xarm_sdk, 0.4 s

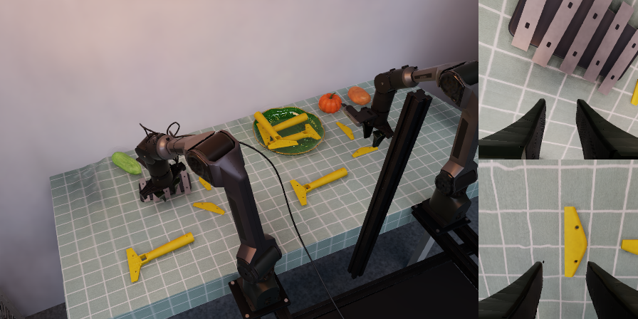R 298 -266 65, -3 1 -100, 100 -2 -3, 40. L 358 411 63, 12 -11 -99, 29 -95 14, 28. Camera -459 557 1016, 64 -29 -71, -42 -91 0
right.set_servo_cartesian([297.6, -266.0, 65.0, -178.3, -0.7, 88.6])
right.set_gripper_position(348)
left.set_servo_cartesian([358.4, 410.7, 63.3, 172.1, -4.5, 17.9])
left.set_gripper_position(242)

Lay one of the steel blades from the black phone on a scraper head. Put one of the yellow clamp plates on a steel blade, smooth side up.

right.set_servo_cartesian([305.6, -283.0, 57.4, -179.3, 0.1, 89.1])
right.set_gripper_position(353)
left.set_servo_cartesian([370.5, 410.7, 58.2, 176.8, -9.0, 2.9])
left.set_gripper_position(234)
